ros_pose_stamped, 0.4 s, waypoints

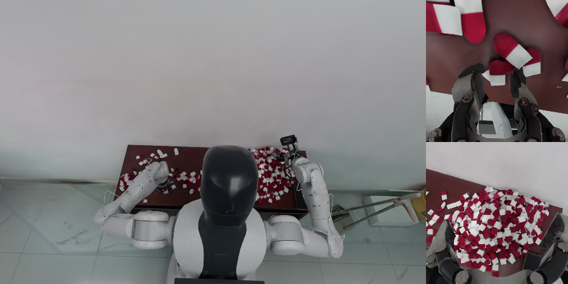R 457 -337 315, 79 23 -57, 30 -95 3, 120. L 338 305 22, 1 0 -100, 34 -94 1, 33. Camera -186 40 1403, 53 -1 -85, 3 -100 3
right_pose: {position: {x: 0.4573, y: -0.3365, z: 0.3148}, orientation: {x: -0.876, y: -0.140, z: -0.459, w: 0.056}}
right_gripper: {position: 0.1202}
left_pose: {position: {x: 0.3383, y: 0.3048, z: 0.0219}, orientation: {x: 0.985, y: 0.172, z: 0.007, w: 0.003}}
left_gripper: {position: 0.0331}

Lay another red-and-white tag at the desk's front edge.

left_pose: {position: {x: 0.3355, y: 0.3039, z: 0.0158}, orientation: {x: 0.985, y: 0.170, z: 0.004, w: 0.002}}
